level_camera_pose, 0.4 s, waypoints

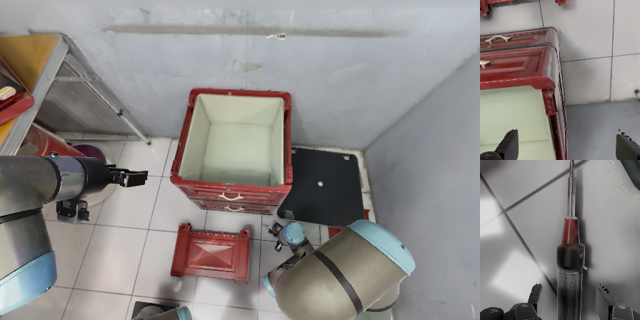R 167 1101 60, 0 100 0, 61 0 79, 52. L -308 490 192, 9 91 41, -98 0 22, 88. Camera 1135, -4 91 41, 100 4 0
R542775265500600500561500579052 L423622298509591541402500522088

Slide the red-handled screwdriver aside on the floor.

R542780265500600500561500579012
